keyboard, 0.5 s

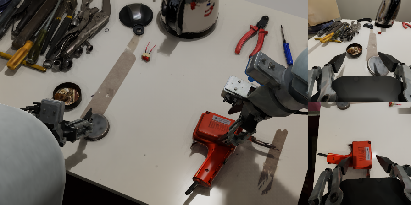R 149 897 543, -42 89 18, 39 -1 92, 79. L -183 905 603, 18 44 88, 98 0 -20, 93. Camera 952, 0 83 56, 100 0 0

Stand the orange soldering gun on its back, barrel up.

R> d3 f2 s2 i4 j11 x1 L> a19 f1 w14
